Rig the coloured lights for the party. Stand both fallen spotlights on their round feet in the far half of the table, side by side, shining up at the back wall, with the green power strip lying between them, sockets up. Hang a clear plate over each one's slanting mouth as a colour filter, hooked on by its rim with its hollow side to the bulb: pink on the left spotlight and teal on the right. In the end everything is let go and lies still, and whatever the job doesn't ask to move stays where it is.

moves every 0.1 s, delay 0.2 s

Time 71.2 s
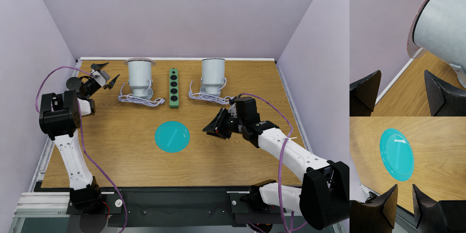C558 R531689353442566548567572482022 L432672429568483571565559452071

R478519494493502512500 L456472482499478491500
R482523496493500506500 L458475471501478491500
R488515498496499503500 L471488476500484492500
R491504500498499503500 L481498489500489495500
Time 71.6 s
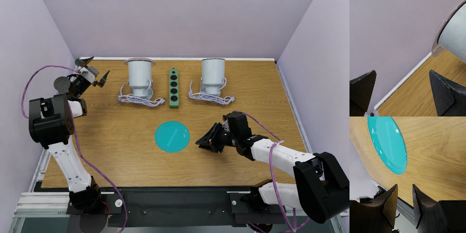C558 R524700346436565541557576469022 L421661425556478580574557464082

R494496502501500503500 L488505501499493496500
R496495503 L492513503497495497500
R497496501 L494514503497496497500
R498497500 L495514502497497497500
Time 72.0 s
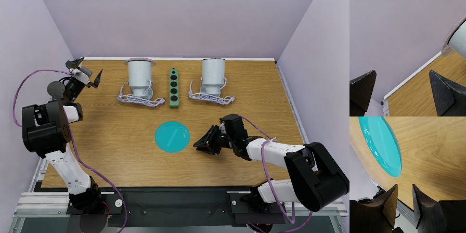C558 R522704346435565540556576468022 L416655420548474584578555472082

R498498499 L496513502497497498500
R498498499 L497511502498498499500
R498498499 L498509503
R498499499 L499508502
